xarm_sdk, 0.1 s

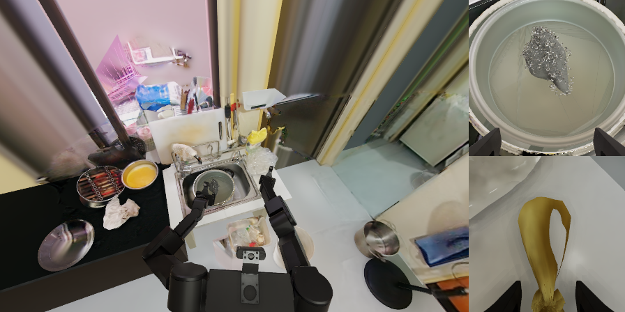R 698 -162 14, 54 -19 -82, -30 -95 2, 39. L 521 229 94, 70 -9 -71, -14 -99 0, 67. Camera -76 65 1231, 63 1 -78, 5 -100 3
right.set_servo_cartesian([697.8, -161.6, 13.8, 178.6, -34.8, -16.5])
right.set_gripper_position(331)
left.set_servo_cartesian([520.5, 229.1, 93.9, -179.8, -45.0, -7.9])
left.set_gripper_position(569)

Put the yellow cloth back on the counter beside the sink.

right.set_servo_cartesian([699.3, -152.1, 16.6, 180.0, -34.5, -17.1])
right.set_gripper_position(287)
left.set_servo_cartesian([520.6, 229.1, 94.0, -179.9, -44.9, -7.8])
left.set_gripper_position(580)
